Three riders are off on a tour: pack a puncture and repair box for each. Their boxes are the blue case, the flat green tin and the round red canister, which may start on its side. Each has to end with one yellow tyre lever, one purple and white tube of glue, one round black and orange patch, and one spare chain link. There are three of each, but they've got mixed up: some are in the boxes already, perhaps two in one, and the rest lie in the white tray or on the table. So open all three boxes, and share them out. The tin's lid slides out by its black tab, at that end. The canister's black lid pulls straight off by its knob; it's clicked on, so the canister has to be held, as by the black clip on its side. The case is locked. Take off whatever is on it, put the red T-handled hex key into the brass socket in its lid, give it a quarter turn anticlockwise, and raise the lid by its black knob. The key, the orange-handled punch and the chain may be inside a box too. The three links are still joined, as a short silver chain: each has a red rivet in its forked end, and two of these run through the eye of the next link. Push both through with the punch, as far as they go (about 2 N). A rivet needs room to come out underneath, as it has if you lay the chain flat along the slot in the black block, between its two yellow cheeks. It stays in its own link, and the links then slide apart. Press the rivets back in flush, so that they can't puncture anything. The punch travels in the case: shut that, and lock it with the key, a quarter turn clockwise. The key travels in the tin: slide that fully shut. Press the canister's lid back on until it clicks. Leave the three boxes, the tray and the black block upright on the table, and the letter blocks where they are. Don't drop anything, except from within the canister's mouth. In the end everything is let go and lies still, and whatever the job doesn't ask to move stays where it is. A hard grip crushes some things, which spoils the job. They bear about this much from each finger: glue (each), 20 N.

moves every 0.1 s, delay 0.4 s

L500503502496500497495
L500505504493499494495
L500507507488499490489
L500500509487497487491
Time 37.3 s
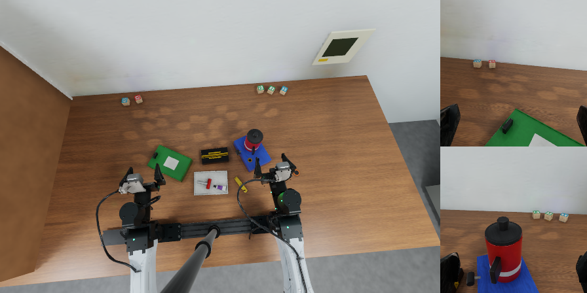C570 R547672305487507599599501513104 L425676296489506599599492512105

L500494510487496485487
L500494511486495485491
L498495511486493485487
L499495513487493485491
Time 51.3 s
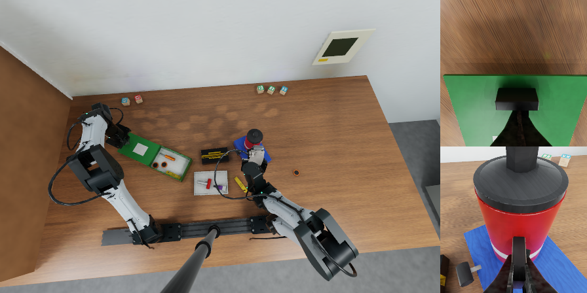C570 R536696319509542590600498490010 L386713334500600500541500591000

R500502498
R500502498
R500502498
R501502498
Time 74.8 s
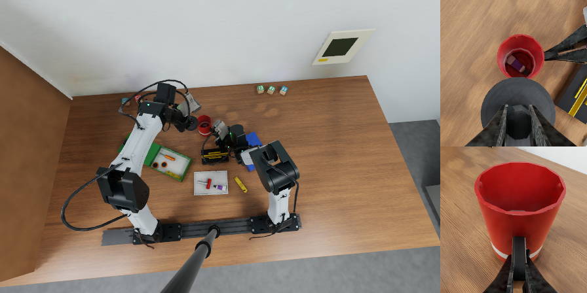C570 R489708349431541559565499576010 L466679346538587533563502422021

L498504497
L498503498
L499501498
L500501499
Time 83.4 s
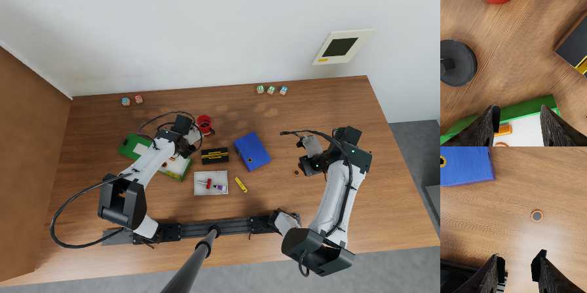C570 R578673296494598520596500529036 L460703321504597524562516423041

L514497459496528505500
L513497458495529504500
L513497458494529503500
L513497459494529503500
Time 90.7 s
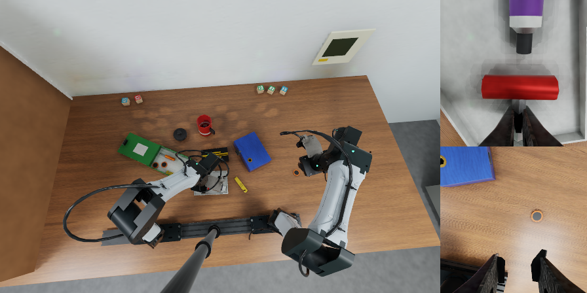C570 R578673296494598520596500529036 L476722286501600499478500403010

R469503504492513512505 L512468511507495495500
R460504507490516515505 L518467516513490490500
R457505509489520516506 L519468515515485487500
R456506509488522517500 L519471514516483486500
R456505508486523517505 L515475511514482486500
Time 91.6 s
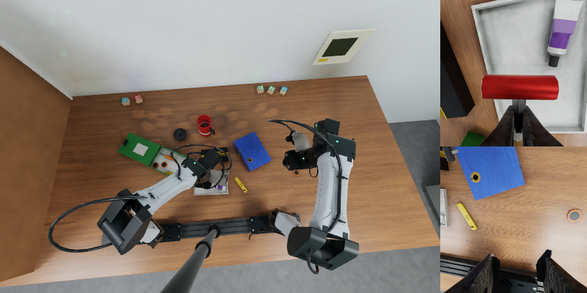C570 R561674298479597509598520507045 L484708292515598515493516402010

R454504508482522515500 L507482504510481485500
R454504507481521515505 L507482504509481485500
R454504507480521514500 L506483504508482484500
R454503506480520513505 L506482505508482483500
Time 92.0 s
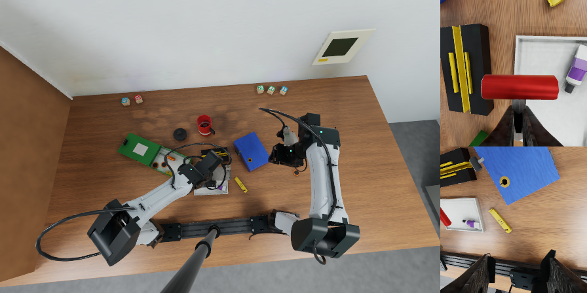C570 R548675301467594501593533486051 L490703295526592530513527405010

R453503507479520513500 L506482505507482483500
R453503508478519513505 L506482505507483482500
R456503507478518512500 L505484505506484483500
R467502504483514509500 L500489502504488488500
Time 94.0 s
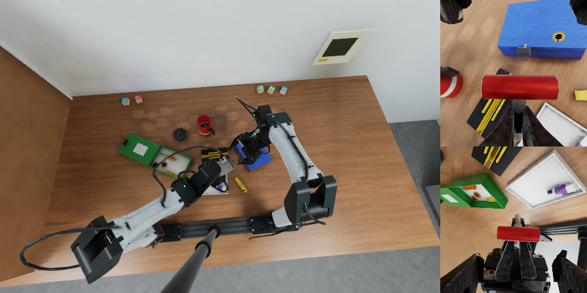C570 R512677306434572479558532425067 L499690300544566560558529424010

R496504498
R497503499
hold
hold
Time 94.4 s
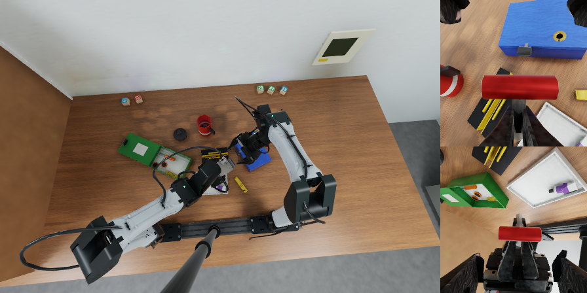C570 R511677306434571478558531425067 L499690300544566561559530425010

hold
hold
R495505498
R490510496500499501500
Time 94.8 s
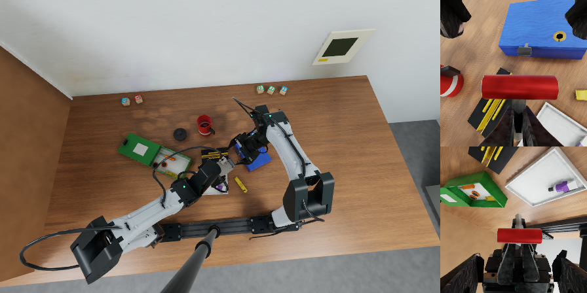C570 R510678306434571476559529424067 L499690301544566561559530425010

R488513492
R490515488497500501500
R494511489497501500500
R496509489497501500500
R496506491
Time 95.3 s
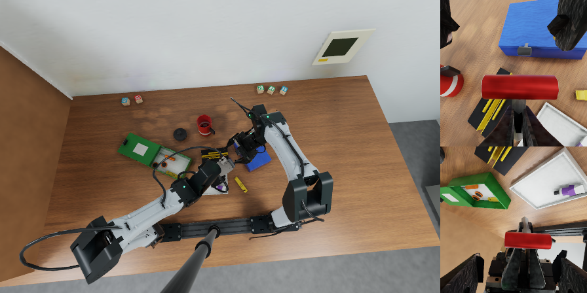C570 R507679306433571478559533426067 L499690300544566561559530425010

R496506491
R496506491
R496506491
R496506491
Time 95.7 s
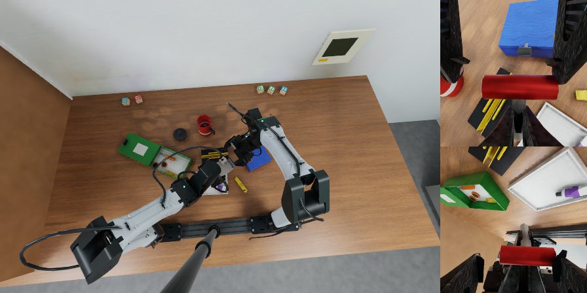C570 R505683305433570477559532426067 L499690300544566561559530425010

R499503491
R501501492
R502500493
R502500493
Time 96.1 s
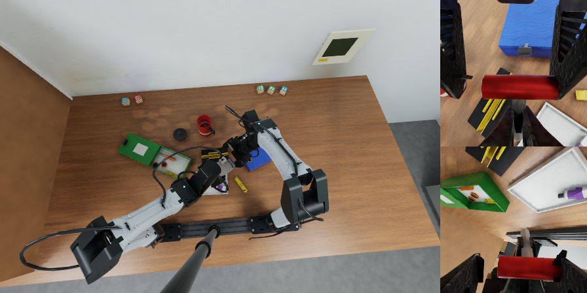C570 R503685305433570477559532426067 L499690300544566561559530425010

R502500493
R502500493
R502498495500500500491
R501497497500500500491
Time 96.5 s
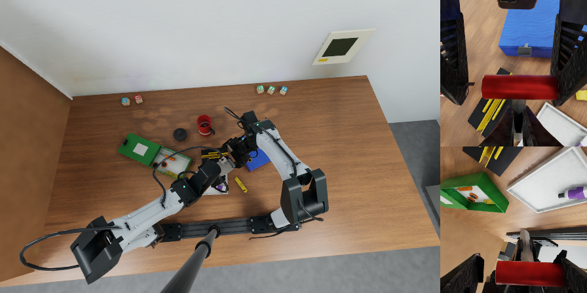C570 R502686304433570477559531425067 L499690300544566561559530425010

R501498498500500500482
R500500499500500500482
R500500499500500500482
R500499500500500500483
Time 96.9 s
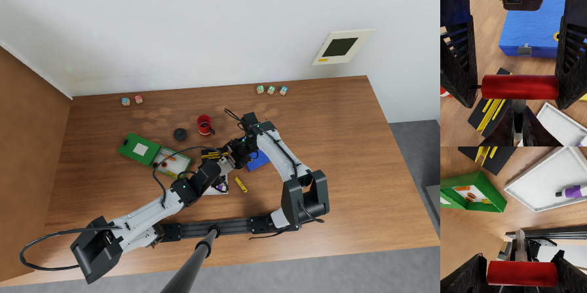C570 R502686303433570477559531425058 L499690300544566561559530425010

R500499500500500500491
R500499500500500500491
R500499500500500500491
hold
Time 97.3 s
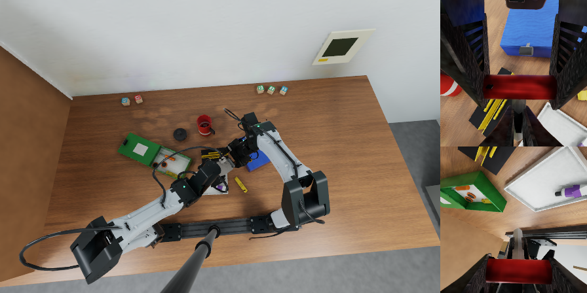C570 R503686303433570476559531425048 L499690301543566561559530425010

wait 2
L500501499500500500527
L500500499500500500527
L500501500500500500516
hold
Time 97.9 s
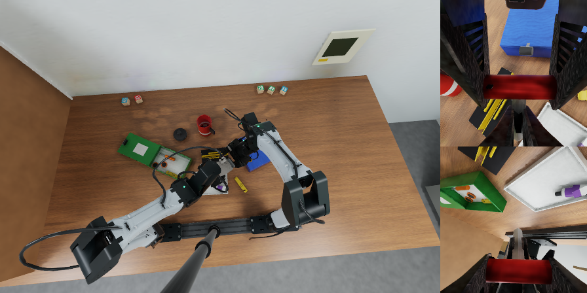C570 R503686303433570476559531425048 L499690301543566561559530425010

hold
L498501500
L492492493
L486482485
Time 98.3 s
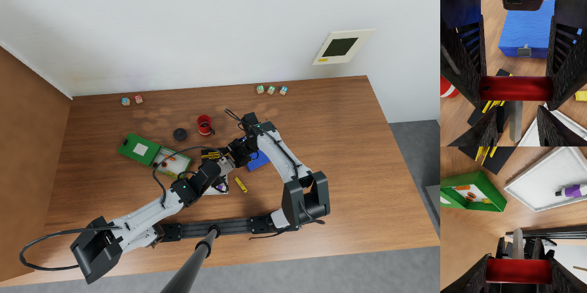C570 R503686303433570477559531425048 L499690300545566561559529425036

L477476481498498500500
L471475484497495499500
L473481489496494498500
R503501502502498499490 L470486495494492497500
R506501503504497497490 L464492499491490498500
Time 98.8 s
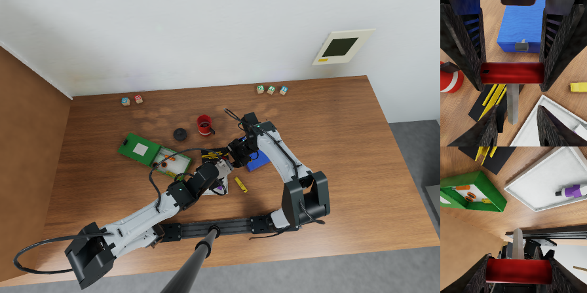C570 R503686303433570477559531425048 L495686295544568559557529423036

R509501504506496495490 L459493500489489498500
R509501506507496495490 L472492500492492496500
R513502507509495493490 L475489500493493496500
R517502508511493491490 L471489499492492497500
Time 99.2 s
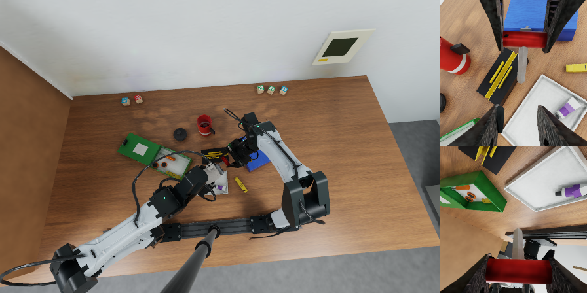C570 R503686302433570476559531425048 L484682291539572557562525426036

R520502509513492489490 L464487500491491497500
R518501509512493491490 L476482504496494495500
R519501509512493491490 L477481504496494496500
R521502509511492490490 L472483501494494497500
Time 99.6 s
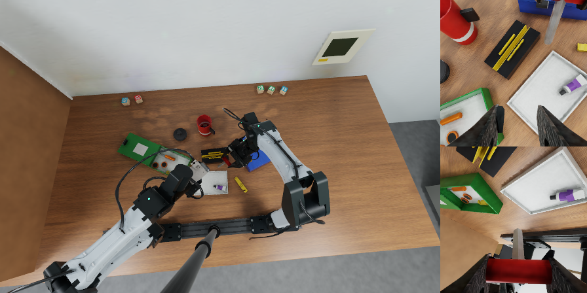C570 R505686302438574476564531430048 L471684288533579551570516430036

R523502511512491488490 L464483501494492498500
R520501511511493490490 L476482503498496497500
R521501511511493490490 L476482503498496498500
R523501510511492489490 L471484501496495499500
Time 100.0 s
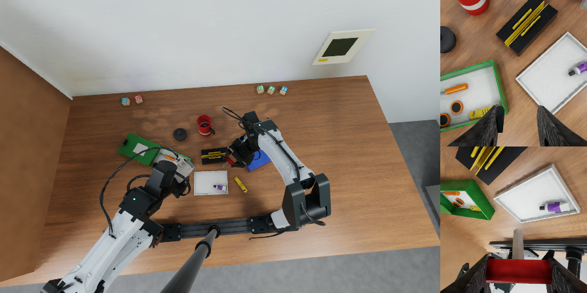C570 R508686303445580478571532438048 L459682287528584546578508438036

R525501511512491488490 L463484501495493500500
R522500511511493489490 L474485503497496499500
R523500511510492489490 L474486504497497500500
R524500511510492488490 L469487503496495500500
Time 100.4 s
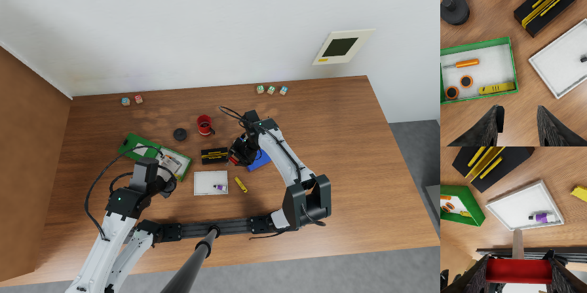C570 R512687304453586481578531447048 L448680285523588542585503447036

R526501512511491487490 L461487502495493501500
R523501510509493489490 L471488504497496501500
R523500510509492489490 L471488504497497501500
R524500510509491488490 L466488502496495501500
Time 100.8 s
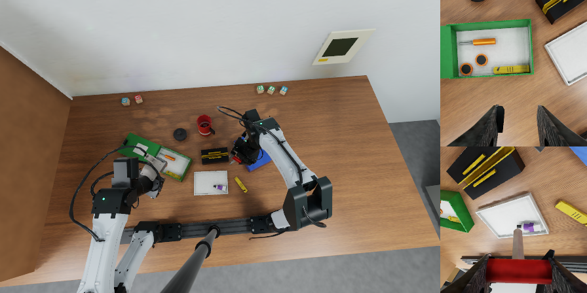C570 R515687305460590484584529455048 L439678283520590539589500455036

R526499511509490486490 L459487502496493502500
R523499510508492488490 L469489503498496502500
R523499511508491488490 L468489502497495503500
R524499510508490487490 L463489500496493504500
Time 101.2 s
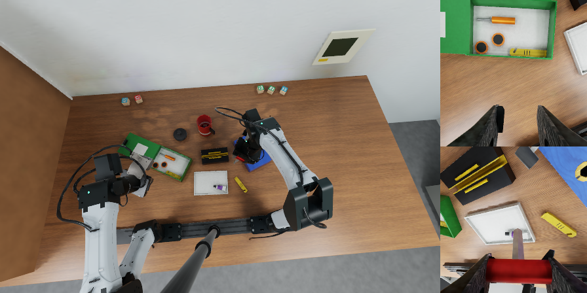C570 R519688307469594487590525465048 L426677282515594532594497466036

R525499511509489486490 L456489500495491505500
R523498510508491487490 L463491500495493505500
R524499510508490486490 L467492499495494505500
R525499510508489486490 L470492499496495504500
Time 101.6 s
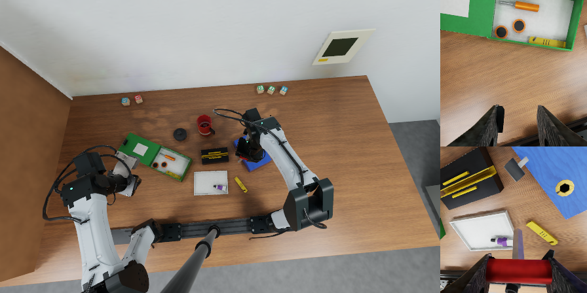C570 R523689308478597490595519475048 L415675281511595528597496476036

R525500510507489485490 L471492499496495504500
R522500508505492488490 L478494500497497503500
R517505507504495490490 L486495500498498503500
R514508506504497493490 L490495500
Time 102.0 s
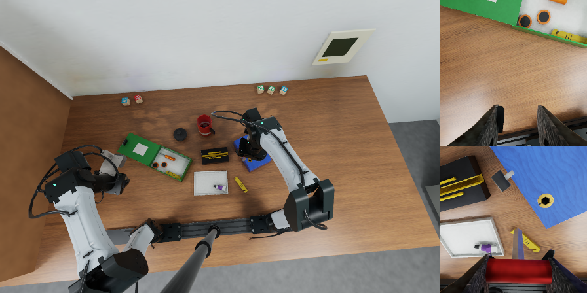C570 R528689310488599494598511484048 L405674280506597524599498484036

R512511504503498494490 L492494501
R512513500500498494490 L493494501
R511512500500498494490 L493494501
R511513501500499495490 L493494501
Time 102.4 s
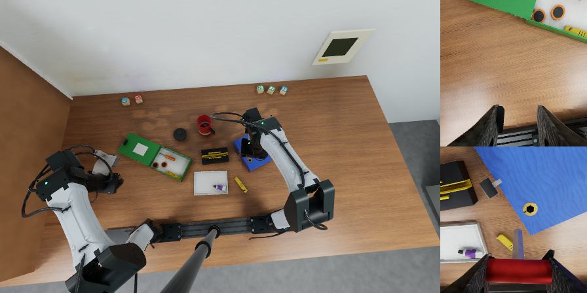C570 R530689312495600499599505491048 L402674279504597522599499487036

R511514500500499495490 L494496501
R511512499499499495490 L496498500
R511510498499499494490
R511508499499499495490
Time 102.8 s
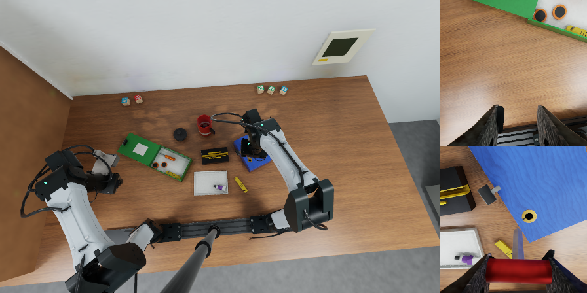C570 R531692312495600500600505492048 L401673280503598522599500488036

R511508499499500495490
R510507500500500495490
R510507500500500495490
R508505500499500496490
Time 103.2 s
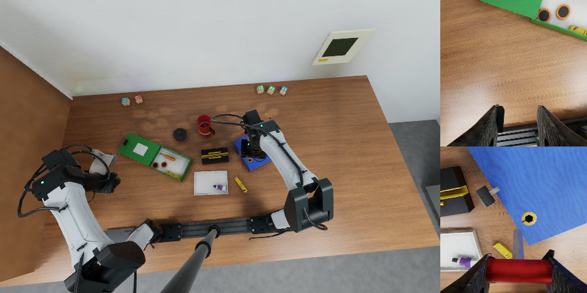C570 R531693312496600500600504493048 L400673280502598521599500488036

R506503500499500497490
R504503500
R502503500
R502503499
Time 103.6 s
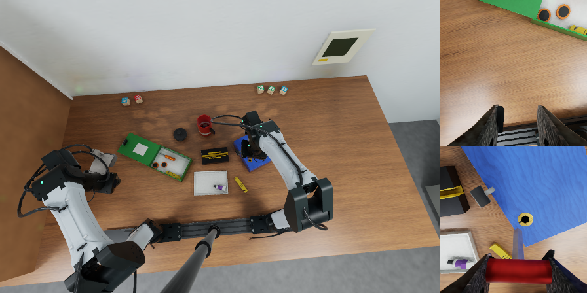C570 R532694312498600500600502493048 L400672280502598521599500488036

R501502499
hold
hold
hold
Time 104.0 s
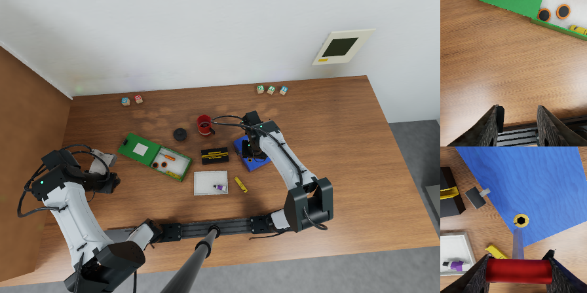C570 R533694312500600500600500494048 L400672280502598521599500488036

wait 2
R501503500498500501490
R502505501496500502490
R501507502497499502490
R498506503499499503490
R496503503500499503490
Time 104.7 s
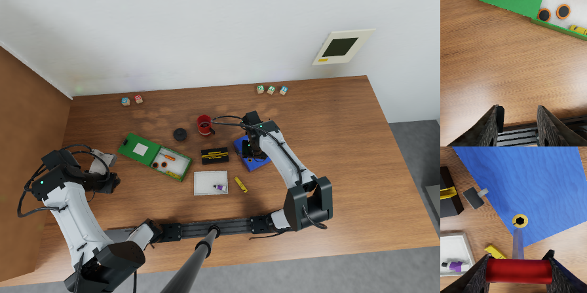C570 R533695312500600499600500493048 L400672280502598521599500488036

R496505501
R495507501
R495506501
R496504500
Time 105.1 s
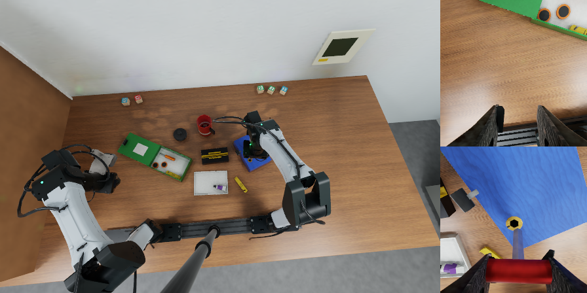C570 R535697312501600496600499493048 L400672280502598521599500488036

R496502500
R496501500
R495500501
R495500501
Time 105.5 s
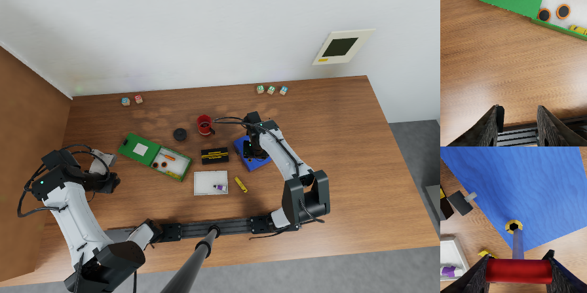C570 R535699313501600496600498493048 L400672280502598521599500488036

R496500500
R497500500
hold
hold
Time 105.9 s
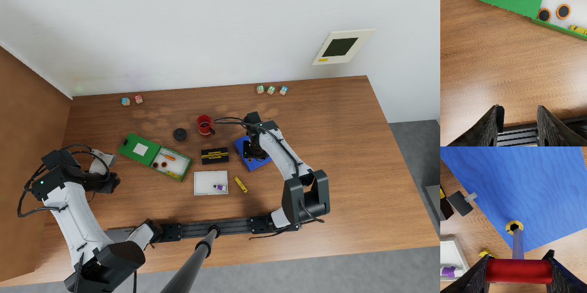C570 R535699313500600496600499493048 L400672280502598521599500488036

hold
hold
R499502500
R498503501
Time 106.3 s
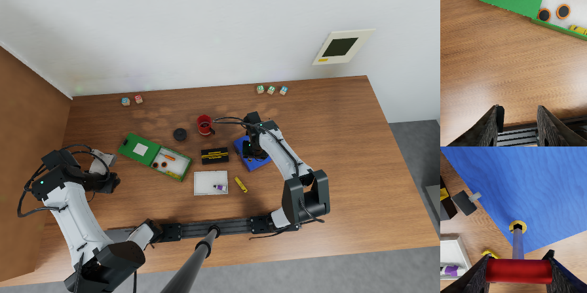C570 R534699313499600496600501493048 L400672280502598521599500488036

R498505500
R498506499
R499507498
R499508498
R498509499
